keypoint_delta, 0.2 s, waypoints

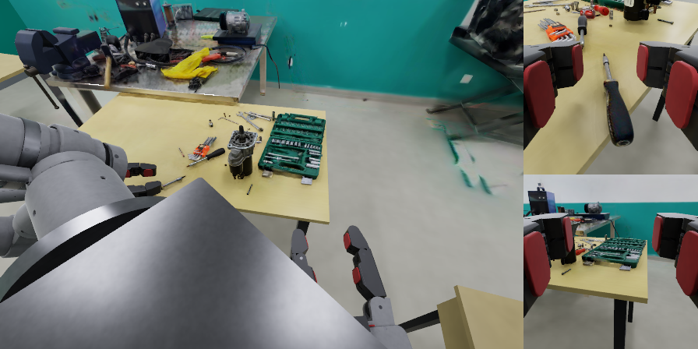R 138 472 233, -6 -3 100, 100 1 6, 106. L -387 615 531, 83 34 43, 44 5 -89, 73. Base. Head 46 48. Camera 677, 0 75 67, 100 0 0

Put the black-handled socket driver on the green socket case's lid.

R500500500504500500495500500 L501502500497500504501500496 B500500500
